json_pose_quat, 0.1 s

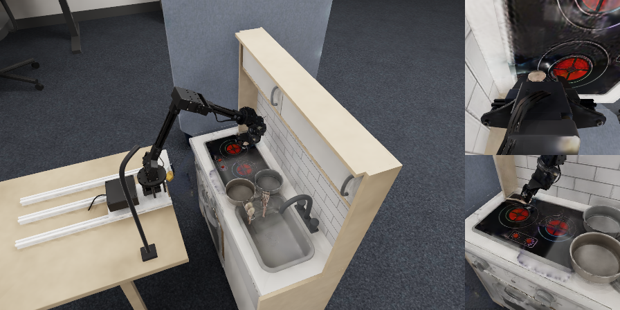R 365 99 42, -6 49 -87, -100 -10 1, 41. Camera 11 -735 864, 24 67 -71, 94 -34 0
{"arm": {"position": [0.365, 0.099, 0.042], "rotation": [0.169, -0.716, 0.649, 0.194], "gripper": 0.041}}

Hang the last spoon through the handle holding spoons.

{"arm": {"position": [0.369, 0.108, 0.041], "rotation": [0.185, -0.717, 0.639, 0.208], "gripper": 0.042}}
